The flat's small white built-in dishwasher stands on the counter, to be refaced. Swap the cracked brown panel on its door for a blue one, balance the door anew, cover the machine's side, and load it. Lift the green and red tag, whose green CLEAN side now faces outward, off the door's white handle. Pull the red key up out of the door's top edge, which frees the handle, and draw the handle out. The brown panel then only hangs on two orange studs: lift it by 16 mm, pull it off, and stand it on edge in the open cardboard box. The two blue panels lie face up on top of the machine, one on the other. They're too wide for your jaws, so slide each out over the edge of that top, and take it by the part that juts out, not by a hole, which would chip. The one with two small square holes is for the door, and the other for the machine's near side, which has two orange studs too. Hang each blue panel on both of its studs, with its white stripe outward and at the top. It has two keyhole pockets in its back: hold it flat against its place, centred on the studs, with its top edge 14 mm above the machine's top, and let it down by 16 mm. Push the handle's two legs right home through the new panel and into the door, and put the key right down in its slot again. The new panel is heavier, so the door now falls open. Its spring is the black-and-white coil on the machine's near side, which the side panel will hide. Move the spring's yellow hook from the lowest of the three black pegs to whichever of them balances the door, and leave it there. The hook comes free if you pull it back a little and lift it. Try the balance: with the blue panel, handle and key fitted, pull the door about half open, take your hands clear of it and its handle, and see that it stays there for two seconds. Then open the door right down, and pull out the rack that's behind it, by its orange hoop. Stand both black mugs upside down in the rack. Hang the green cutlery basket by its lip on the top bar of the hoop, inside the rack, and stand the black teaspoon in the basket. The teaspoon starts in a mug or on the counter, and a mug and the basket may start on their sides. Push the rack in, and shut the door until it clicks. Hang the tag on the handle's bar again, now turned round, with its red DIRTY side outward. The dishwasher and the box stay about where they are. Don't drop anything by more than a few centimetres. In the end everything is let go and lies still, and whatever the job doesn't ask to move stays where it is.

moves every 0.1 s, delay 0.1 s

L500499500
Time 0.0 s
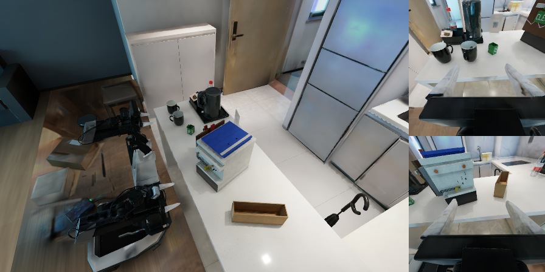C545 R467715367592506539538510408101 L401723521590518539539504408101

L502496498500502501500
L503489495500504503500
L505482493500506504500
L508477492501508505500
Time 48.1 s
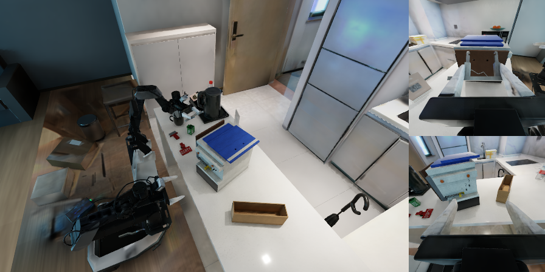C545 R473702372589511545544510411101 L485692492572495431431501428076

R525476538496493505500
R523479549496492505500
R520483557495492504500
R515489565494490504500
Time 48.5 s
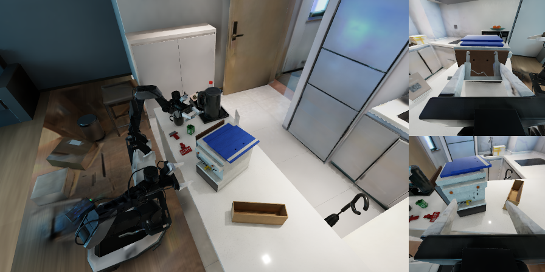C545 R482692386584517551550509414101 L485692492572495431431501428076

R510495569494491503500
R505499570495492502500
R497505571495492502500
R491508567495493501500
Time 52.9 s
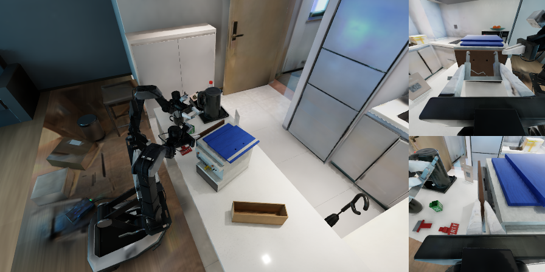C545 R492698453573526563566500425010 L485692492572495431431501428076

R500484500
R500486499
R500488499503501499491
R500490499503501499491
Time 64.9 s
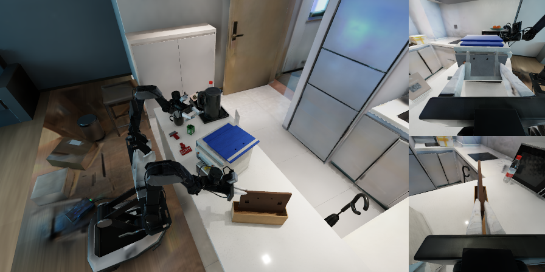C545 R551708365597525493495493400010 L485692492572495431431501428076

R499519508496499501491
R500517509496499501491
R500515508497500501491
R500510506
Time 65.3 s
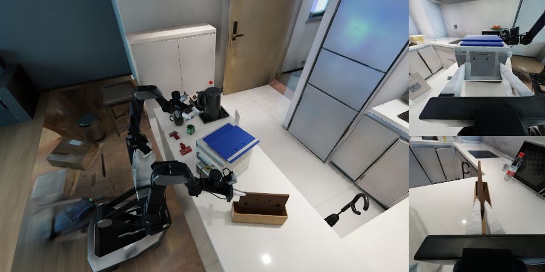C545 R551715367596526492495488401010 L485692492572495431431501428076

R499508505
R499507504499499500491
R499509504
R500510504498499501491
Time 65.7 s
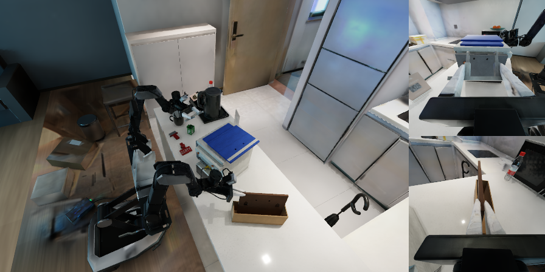C545 R551717368596525492495487401010 L485692492572495431431501428076

R500510505
R500507504
R499504503
R499503503
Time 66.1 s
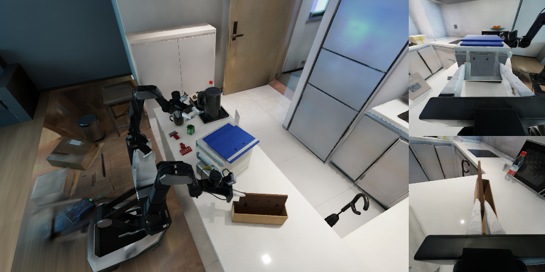C545 R552719369597525492495485401010 L485692492572495431431501428076

R499503503
R499503503
R499503503
R499503502
R499503501
R499502501
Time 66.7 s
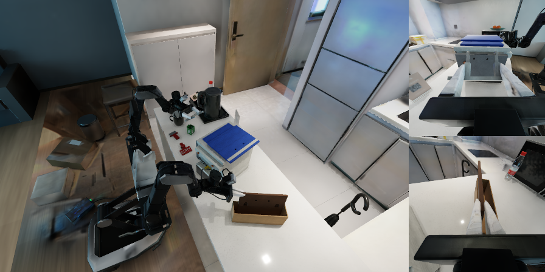C545 R551719369597525492495485401010 L485692492572495431431501428076

R500502501
R500502501
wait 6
R500501500500500500527
R499501500500500500527
R500500499500501500521
R501495497
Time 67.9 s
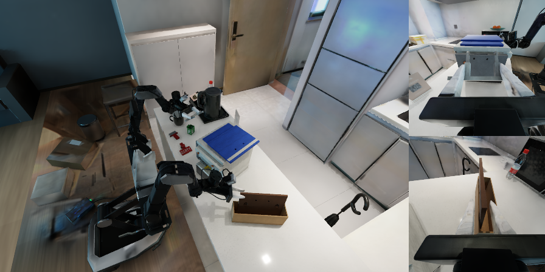C545 R551721370596527492496484401034 L485692492572495431431501428076

R501495498
R501495498
R500496498
R486494499501500499500
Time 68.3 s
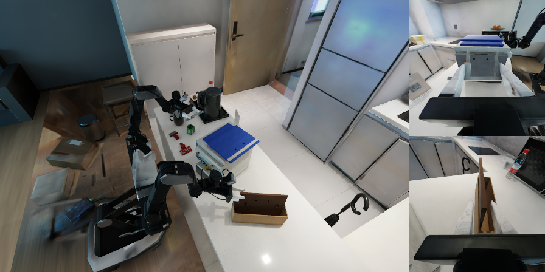C545 R551721370596527492496484401036 L485692492572495431431501428076

R471492501502499500500
R461490502503499500500
R474492502
R482497498509498501500
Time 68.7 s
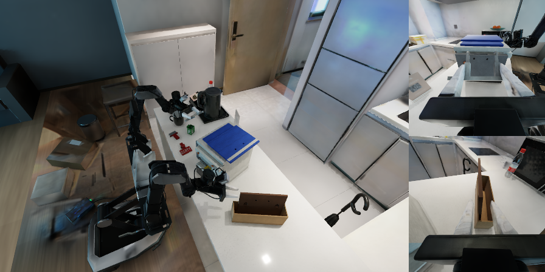C545 R541718370596526493497487401036 L485692492572495431431501428076

R485502495517496503500
R484502493519496504500
R485501493518497504500
R488500497518496504500
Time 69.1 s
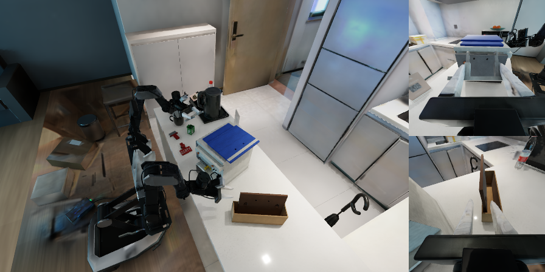C545 R536718370595530506503509400036 L485692492572495431431501428076

R490499500519496504500
R492496502519496504500
R493495504518496504500
R495493505518496504500
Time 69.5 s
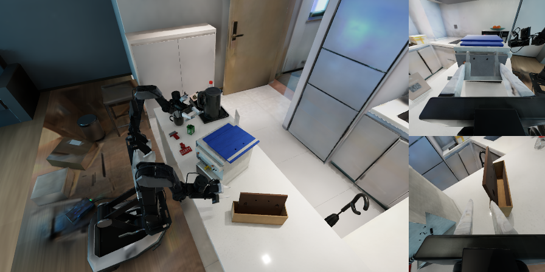C545 R532717371592532521508536407036 L485692492572495431431501428076

R496491507518495504500
R499489508518495504500
R500487509518495504500
R501486510518494504500
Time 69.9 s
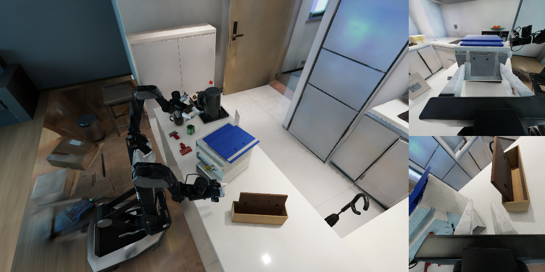C545 R531714375588531536512560421036 L485692492572495431431501428076

R502485510518494504500
R502484509518494504500
R503484510517493505500
R503484510517493505500
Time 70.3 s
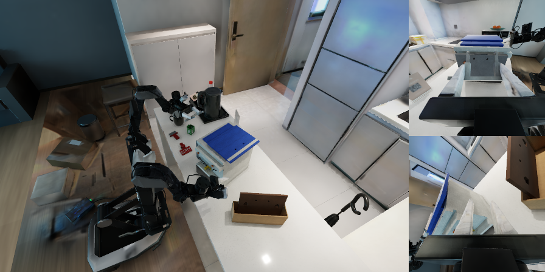C545 R531708380582524552514579441036 L485692492572495431431501428076

R503483510517492505500
R503484509517491505500
R503483508516491506500
R502485507515491506500
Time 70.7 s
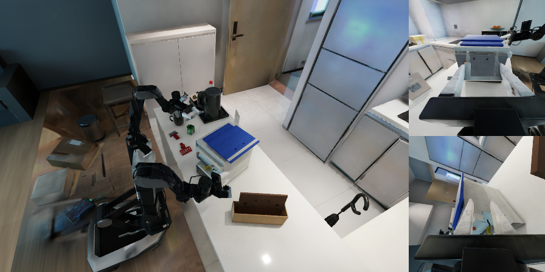C545 R531701385572516567513592464036 L485692492572495431431501428076

R501485506515491506500
R500487505514489507500
R499489504514488507500
R496491501513488507500
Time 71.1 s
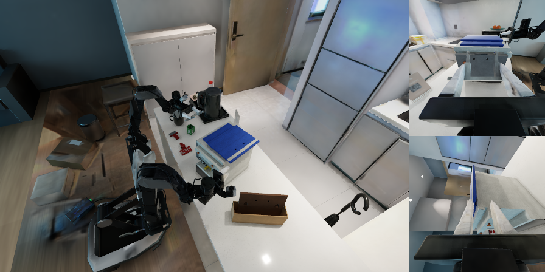C545 R530694388559506580507599487036 L485692492572495431431501428076

R494495500511488508500
R498498498506493505500
R501501498
R501501498
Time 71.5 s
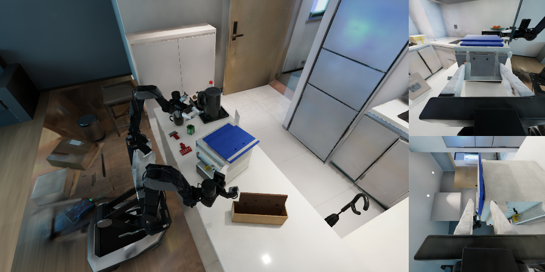C545 R528692389548500588500600500036 L485692492572495431431501428076

R501501499
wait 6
R508501512
R515501523501501500500
R515502528
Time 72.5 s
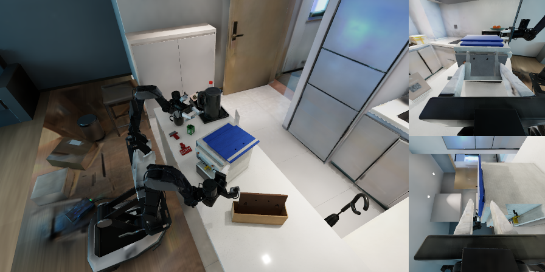C545 R530692390549500587500600500036 L485692492572495431431501428076

R512502525
R510501520
R508500517
R504500511
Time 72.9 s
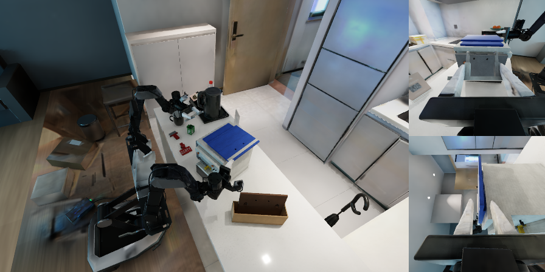C545 R535692399549499587499600501036 L485692492572495431431501428076

R503500509
R503500509
R503500510
R503501510
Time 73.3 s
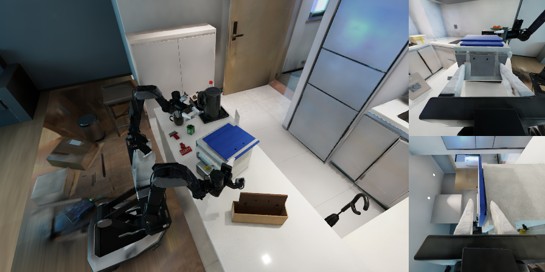C545 R537692401549499587499600501036 L485692492572495431431501428076

R504500509
R503501509
R502500508
R501500505500500500464
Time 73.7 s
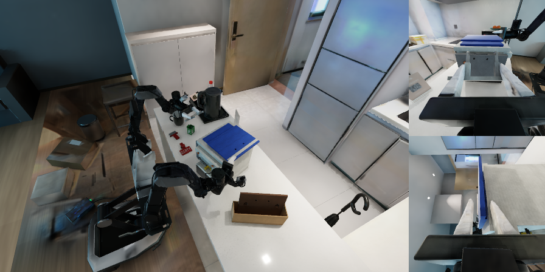C545 R538692404549499587499600501036 L485692492572495431431501428076

R500500503500500500464
R499500502499500500478
R499499502499500499491
R499500502500500500491
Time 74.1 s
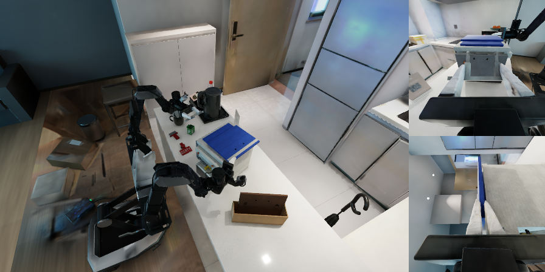C545 R539692404549500587499600501010 L485692492572495431431501428076

R499500502500500500491
hold
hold
hold
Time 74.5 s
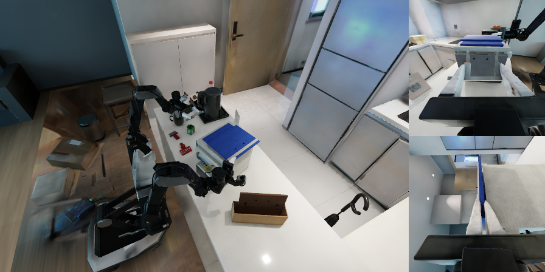C545 R539692405550500587499600501010 L485692492572495431431501428076

hold
R496486504
R493473507499500499491
R484473517497499496491
R477476524496499492491
R472481528496498493491
